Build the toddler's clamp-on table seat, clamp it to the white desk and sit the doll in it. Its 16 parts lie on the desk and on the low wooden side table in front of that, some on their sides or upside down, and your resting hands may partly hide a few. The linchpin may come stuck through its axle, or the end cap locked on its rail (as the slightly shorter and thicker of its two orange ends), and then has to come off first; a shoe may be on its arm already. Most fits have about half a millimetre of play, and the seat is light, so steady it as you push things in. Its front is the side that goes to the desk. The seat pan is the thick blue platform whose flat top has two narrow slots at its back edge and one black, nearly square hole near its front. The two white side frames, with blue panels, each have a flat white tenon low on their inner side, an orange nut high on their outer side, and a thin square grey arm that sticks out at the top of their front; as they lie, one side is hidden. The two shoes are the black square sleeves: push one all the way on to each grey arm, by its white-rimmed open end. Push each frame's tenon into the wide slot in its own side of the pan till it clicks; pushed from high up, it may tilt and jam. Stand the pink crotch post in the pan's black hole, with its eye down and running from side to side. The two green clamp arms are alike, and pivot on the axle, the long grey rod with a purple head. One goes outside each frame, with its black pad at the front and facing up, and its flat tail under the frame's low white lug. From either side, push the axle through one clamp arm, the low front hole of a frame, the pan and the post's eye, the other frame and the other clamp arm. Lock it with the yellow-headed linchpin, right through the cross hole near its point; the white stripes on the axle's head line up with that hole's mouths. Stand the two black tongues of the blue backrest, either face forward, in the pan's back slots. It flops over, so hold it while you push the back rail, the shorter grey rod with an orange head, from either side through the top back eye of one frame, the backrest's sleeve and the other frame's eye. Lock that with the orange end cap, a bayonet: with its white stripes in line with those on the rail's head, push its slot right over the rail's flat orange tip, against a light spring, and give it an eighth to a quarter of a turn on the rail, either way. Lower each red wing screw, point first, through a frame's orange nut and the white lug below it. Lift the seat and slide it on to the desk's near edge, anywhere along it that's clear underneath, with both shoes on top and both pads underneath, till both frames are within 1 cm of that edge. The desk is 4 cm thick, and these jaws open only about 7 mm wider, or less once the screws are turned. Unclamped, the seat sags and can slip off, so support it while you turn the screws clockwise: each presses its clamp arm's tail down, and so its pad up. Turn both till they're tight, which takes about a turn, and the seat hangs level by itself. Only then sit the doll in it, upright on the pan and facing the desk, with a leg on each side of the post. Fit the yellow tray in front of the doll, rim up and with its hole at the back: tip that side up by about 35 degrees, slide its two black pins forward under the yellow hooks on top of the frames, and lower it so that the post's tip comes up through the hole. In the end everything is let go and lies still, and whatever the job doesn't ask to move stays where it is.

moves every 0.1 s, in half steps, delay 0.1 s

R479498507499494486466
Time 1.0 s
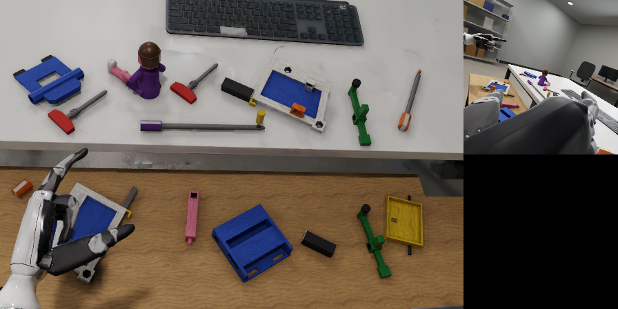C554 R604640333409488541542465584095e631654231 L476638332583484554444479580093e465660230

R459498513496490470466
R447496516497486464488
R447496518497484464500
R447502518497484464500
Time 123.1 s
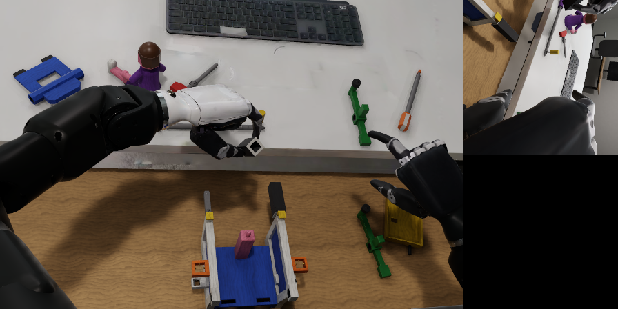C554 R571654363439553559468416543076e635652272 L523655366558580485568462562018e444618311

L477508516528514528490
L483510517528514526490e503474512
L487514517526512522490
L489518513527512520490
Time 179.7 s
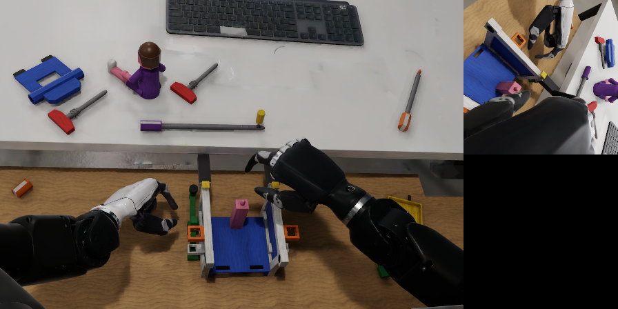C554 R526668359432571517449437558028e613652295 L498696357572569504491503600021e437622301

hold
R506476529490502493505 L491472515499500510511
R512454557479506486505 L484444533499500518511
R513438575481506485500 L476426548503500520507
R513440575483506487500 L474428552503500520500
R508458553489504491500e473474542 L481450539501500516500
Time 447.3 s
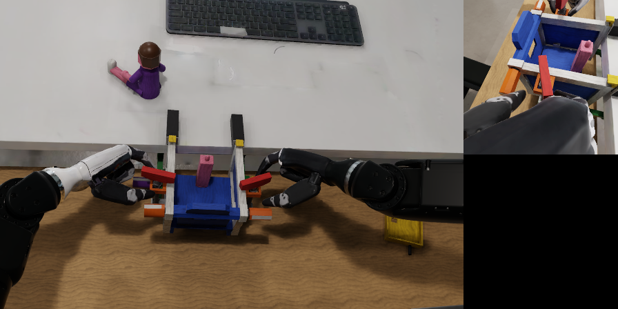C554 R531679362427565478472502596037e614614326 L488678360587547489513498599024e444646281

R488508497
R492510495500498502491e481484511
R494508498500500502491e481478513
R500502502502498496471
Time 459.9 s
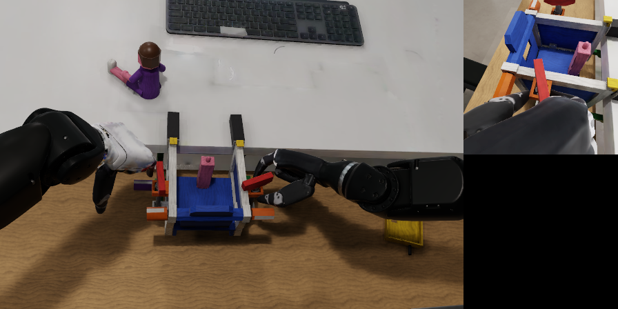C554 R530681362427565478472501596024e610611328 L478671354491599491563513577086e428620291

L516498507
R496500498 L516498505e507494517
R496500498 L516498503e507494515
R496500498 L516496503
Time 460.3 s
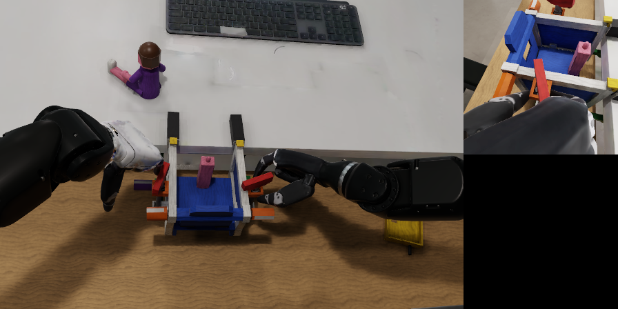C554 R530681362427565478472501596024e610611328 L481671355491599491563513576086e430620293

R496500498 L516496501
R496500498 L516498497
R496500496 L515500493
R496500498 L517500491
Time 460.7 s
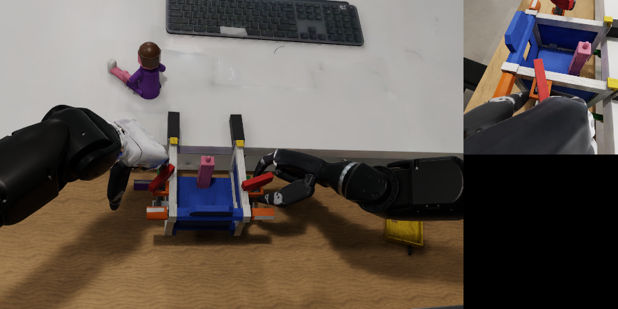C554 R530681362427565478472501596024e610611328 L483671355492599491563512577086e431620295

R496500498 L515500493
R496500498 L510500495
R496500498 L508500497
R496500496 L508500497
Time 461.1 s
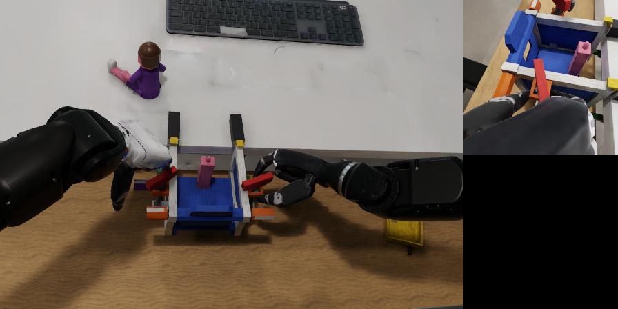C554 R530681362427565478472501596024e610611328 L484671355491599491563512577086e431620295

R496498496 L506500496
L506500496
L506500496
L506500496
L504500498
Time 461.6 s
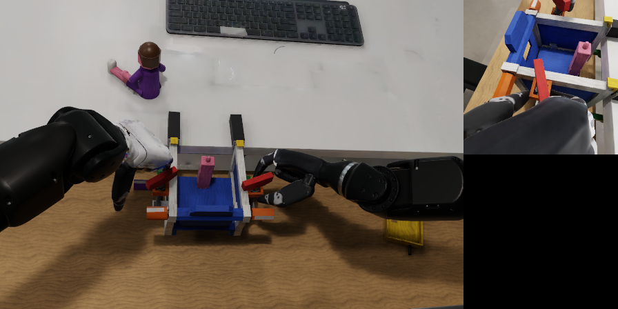C554 R530681362427565478472501596024e610611328 L484671355491599491563512577086e431620295

hold
hold
hold
hold
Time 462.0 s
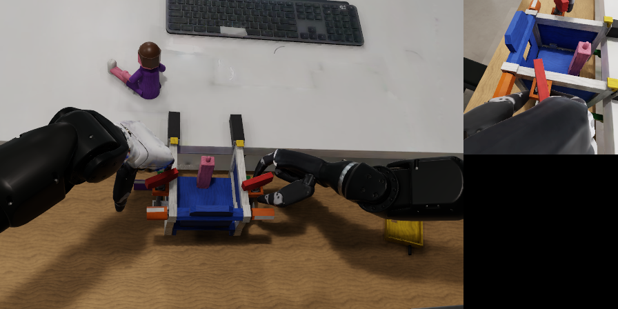C554 R530681362427565478472501596024e610611328 L485671355491599491563512577086e431621295

L506500494
L513500489
L513500485
L513500481
L514500475
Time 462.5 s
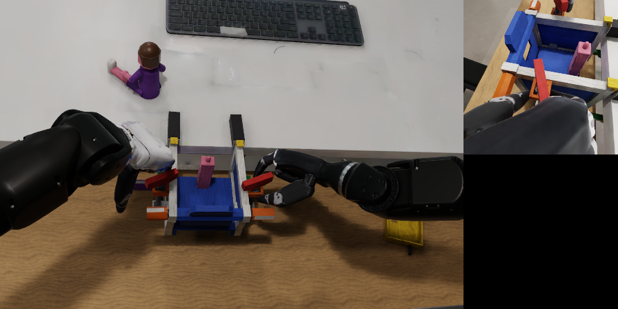C554 R530681362427565478472501596024e610611328 L485671354491599491561512578086e431621295

L514500469496506498500
L512500467496506498500
L511502463496508498500
R496500500 L505504460496508498500
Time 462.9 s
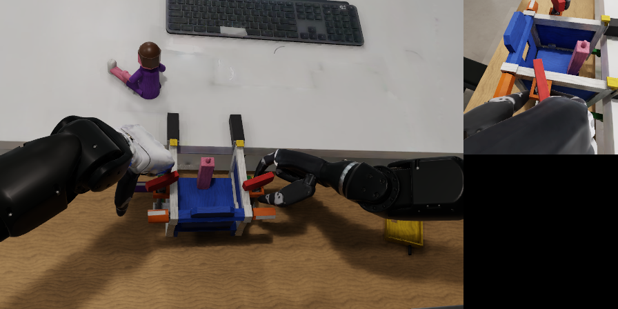C554 R530681362427565478473501596024e610611328 L485670353491599493560511579086e430621293

R494500498 L503504460494508498500
R492500495 L501506460494508498500
R492500495 L501508460492508499500
R492500495 L497510462492508499500
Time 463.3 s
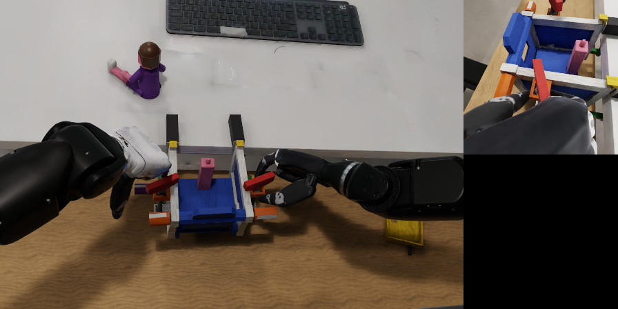C554 R531681362427565478473501596024e611611328 L484669351491599495560509579086e429621291

R492500495 L495512462490508499500
R492498495 L493514463490506499500
R492498497 L490514465490506499500
R492500497 L492516467490506501500
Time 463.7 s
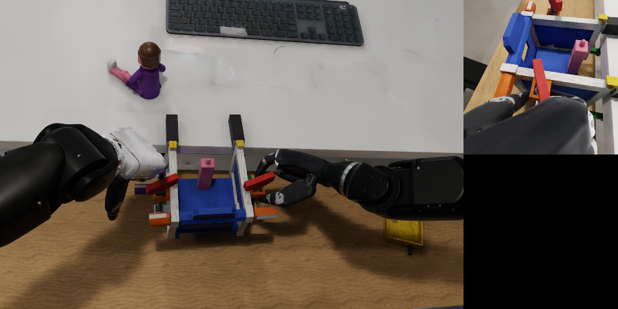C554 R531681362427565478473501596024e611611328 L482668350492600495561508579086e427620289

R492500495 L490516471490506501500
R492498495 L488516473490506501500
R492498495 L490516473490504501500
R492500497 L494518473490504501500
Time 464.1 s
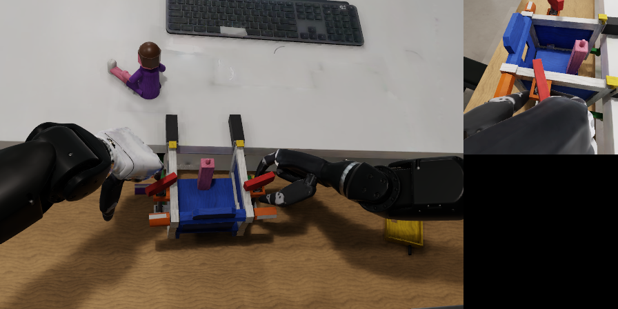C554 R531681362427565478473501596024e611611328 L481668349493600495562509578086e426619288

R492500497 L496518476492504503500
R492498495 L496518476492502503500
R492498495 L496518476492502503500
R492500495 L496518476492502503500
R492500497 L494518475492502503500
R492498497 L496518476492502503500
R492498495 L496516476492502503500
R492500495 L494516477492504503500
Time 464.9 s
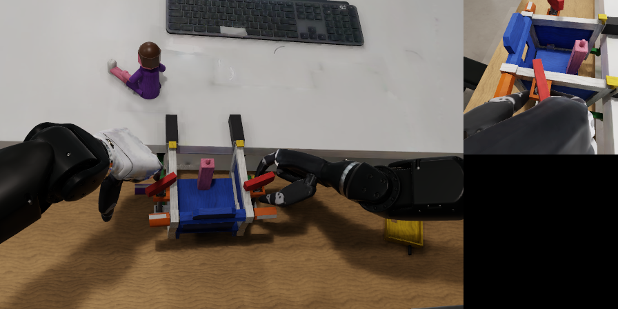C554 R531681362427565478473501596024e611611328 L481668349493600495562509578086e426619288

R492500497 L494518477492504503500
R492500495 L496518476492504503500
R490498495 L496518476492502503500
R492498495 L495512486492502503500
R492500495 L494506494492504503500
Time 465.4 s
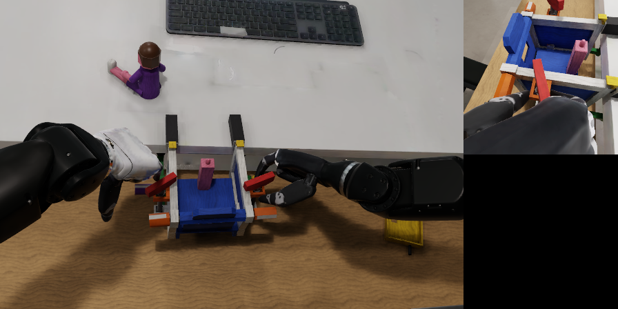C554 R531681362427565478473501596024e611611328 L481668349493600494562509578086e426618289

R492500497 L494494500492504503500
R492500497 L492484503494502504500
R492500495 L492470503
R492498495 L492458505
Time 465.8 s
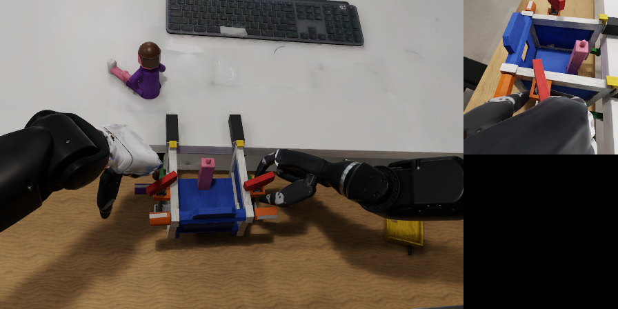C554 R531681362427565478473501596024e610611328 L480666349492599490563513576086e426617290

R492498495 L494470504
R492500497 L489486511
R494500498 L487496507
R492498495 L488496505
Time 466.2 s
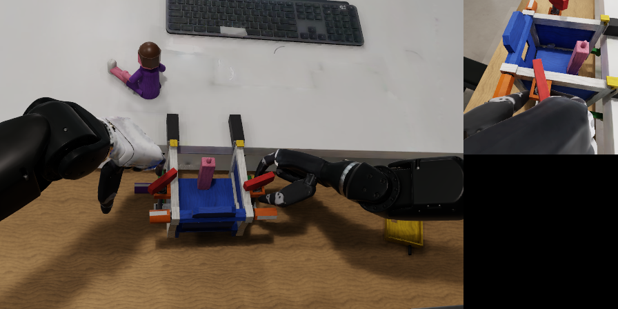C554 R531681362427565478473501596024e610611328 L481662349492599489565513575086e426615291

R492500495 L488496505
R492500497 L488498505
R492498497 L492498505
R492498495 L496498504
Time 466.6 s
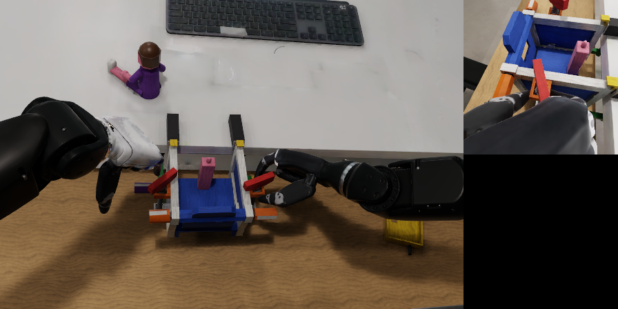C554 R531681362427565478473501596024e610611328 L480662349492599489564514575086e426614291

R492500495 L496500502
R494500498
R494500498
R492498495
R492498495
R494500498
R492500497 L504502494504500500500
R490498495 L509506487
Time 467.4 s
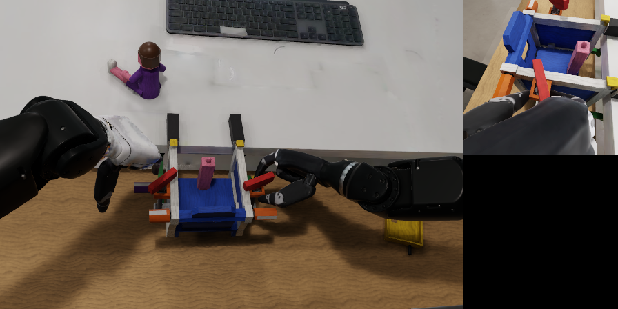C554 R531681362427565478473501596024e610611328 L480662349491599490564513576086e425614291

R490498497 L512508479504500498500
R490500497e483486509 L509508483
R488500495e481482511 L507508484502500500500
R488498495 L509506487504500500500
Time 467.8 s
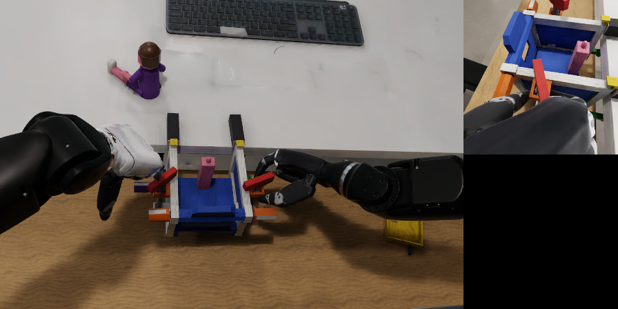C554 R530681362427565478473502596024e610610329 L481663347490599493564512576086e425616289

R488498495 L509506485
R488498495 L509506483502502498500
R488500495 L505504490
R488500495e486492505 L502504494
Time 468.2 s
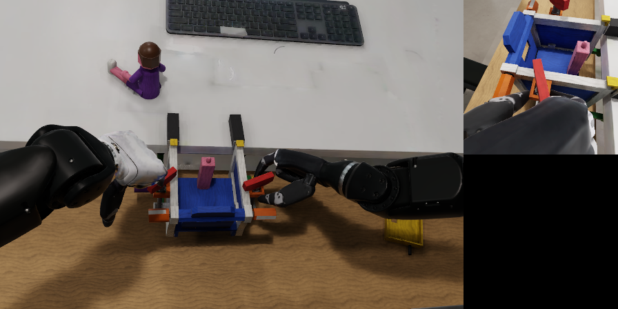C554 R530681362427565478473502596024e609609329 L482664344490599495564510576086e425617287

R488500495e486492505
R488498495
R488498495
R488500495
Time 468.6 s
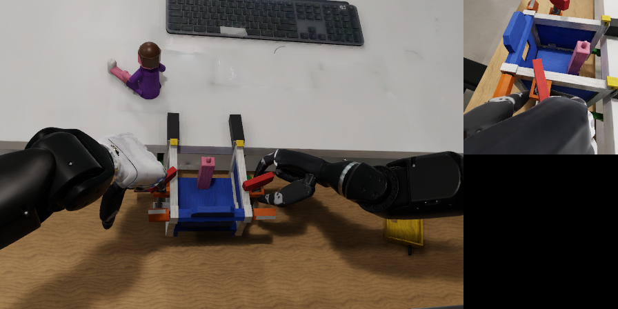C554 R530681362427565478473502596024e608608330 L482664344490599495564510576086e424617287

R488500495
R488498495
R488498495
R488500495
R490500495
R488498495
R488498495
R490498495 L502514500
R490500495 L502530500
R490498495 L502536498
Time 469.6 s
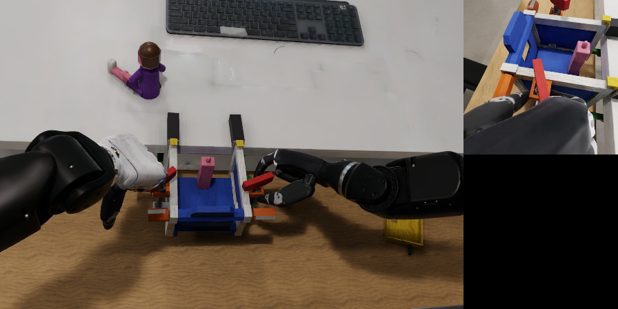C554 R530681362427565478473502596024e608608330 L482665344490599497564509576086e425618287

R490498495 L502536496
R490498495 L496522500504502498500
R490500495 L488512501508502495500
R490500497 L484510501507502492500
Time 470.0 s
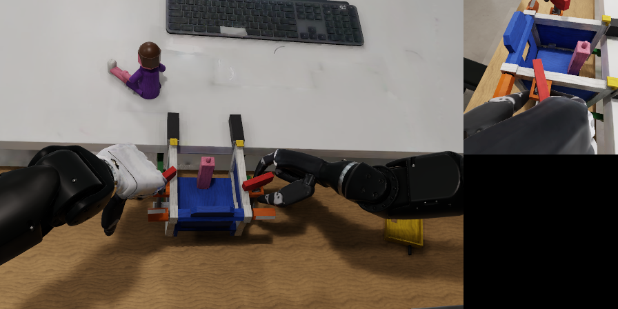C554 R530681362427565478473502596024e608608330 L482670345492600499564506576087e425620285

R490498495 L478510502504500494500
R490498495 L479510507505500492500
R490498495 L479510511505500492500
R490498495 L481508511501500492500
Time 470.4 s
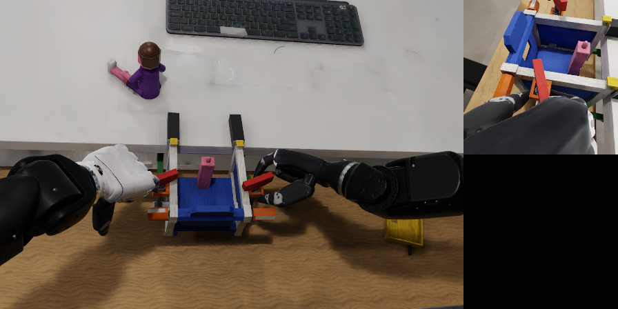C554 R530681362427565478473502596024e608608330 L480672346498600504566498575087e423620281

R490498497 L485508513501500490500
R490500497 L489504515499500488500
R490498495 L491504515497500490500
R490498495 L495502514
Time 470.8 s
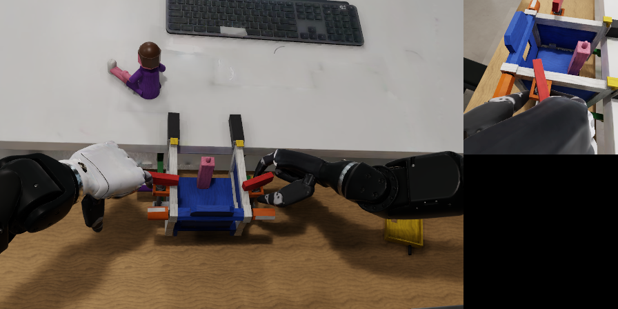C554 R530681362427565478473502596024e607608330 L477673348505600504566493575087e423620280

R490498495 L499502512498500494500
R490498495 L507500515497502490500
R490498497 L505498510497500492500
R490500497 L507496513496500494500e501486518
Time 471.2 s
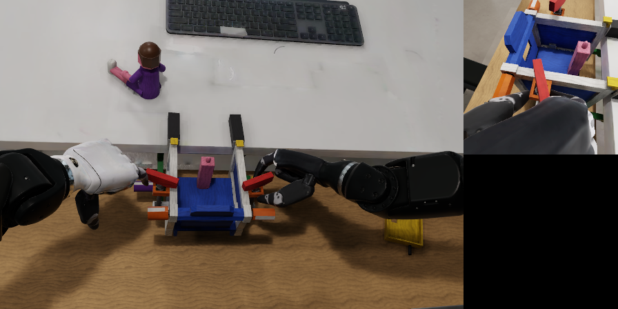C554 R530681362427565478473502596024e607608330 L476674350509600502565492576087e423620281

R490498495 L509496515495502492500e502484524
R490498495 L505494516498502494500
R490498495 L503492510
R490498497 L506494504
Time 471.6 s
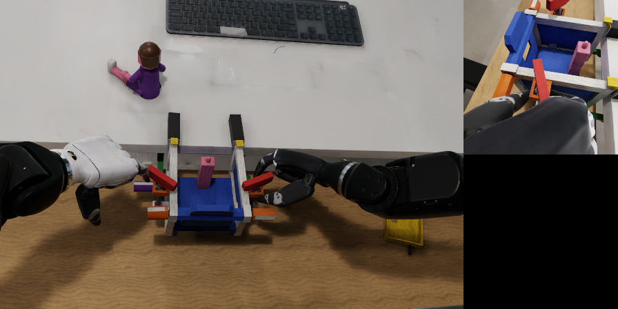C554 R530681362427565478473502596024e607608330 L476675351513599499565492576087e423619283

R490498497 L506494504
R490498495 L506494504
R490498495 L506494502
R490498495 L506496502
R490498495 L504496502
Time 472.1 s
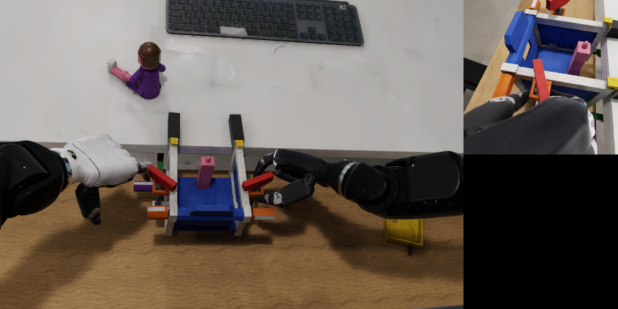C554 R530681362427565478473502596024e607608330 L477674352513599499565492576087e423619283

R490500495 L504496502
R492500497
R490500495
R490498495
R490498495
R490498495
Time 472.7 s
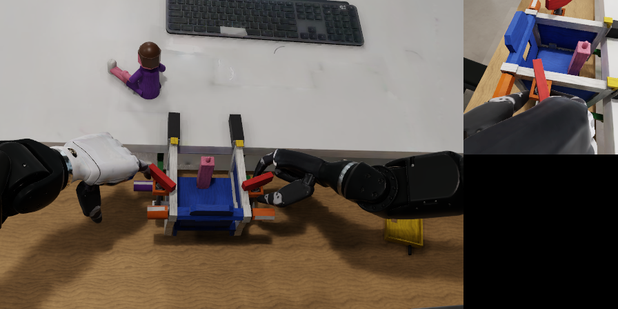C554 R530681362427565478473502596024e607608330 L477674352514599500565491576087e423619283

R492500497 L496482498
R492498497 L494462496
R490498495 L506462523499498508500
R490498495 L516474549499496514500
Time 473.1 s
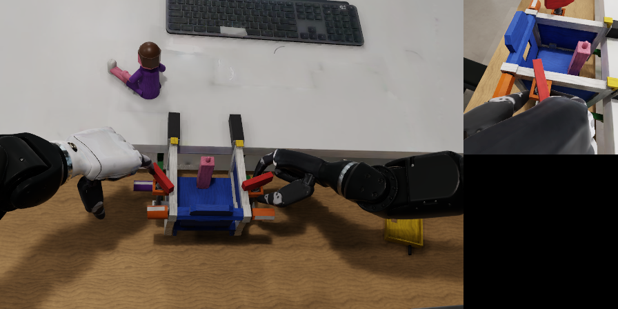C554 R530681362427565478473502596024e607608330 L478669353515599500565490575087e424617285

R492498495 L533488565501498514500
R492500497 L535500569501500514500
R492500497 L528508556501500514500e540494561
R490498495 L528508556501498514500e542492559
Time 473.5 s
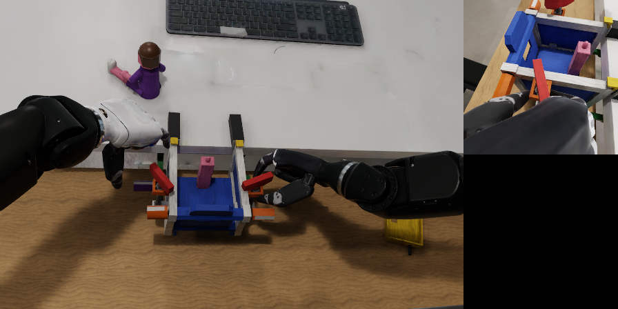C554 R530681362427565478473502596024e607608330 L484667364507600500565495576087e430617296

R492498495 L528508562501498516500
R492498495 L526506554499498512500
R492500497 L521520542499498510500
R492500497 L512534533499498510500
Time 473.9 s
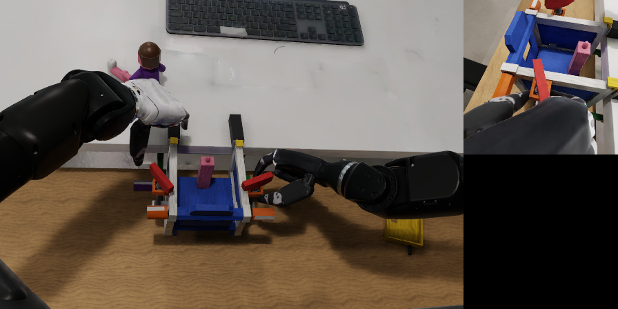C554 R530681362427565478473502596024e607608330 L490667375500600502565499576087e438616306

R492498495 L507530519499500508500
R490498495 L500530504
R492498495 L492532497
R492498497 L486534495
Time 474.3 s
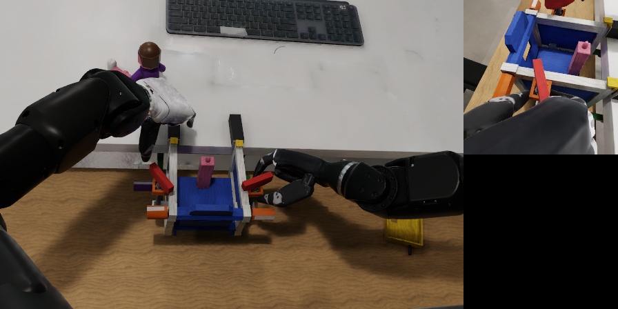C554 R530681362427565478473502596024e607608330 L492672379497600503565500576087e443618309

R492500497 L490532493
R492498497 L486520493e496492502
R492498495 L480512495498498502500e492486501
R492498495 L472506498
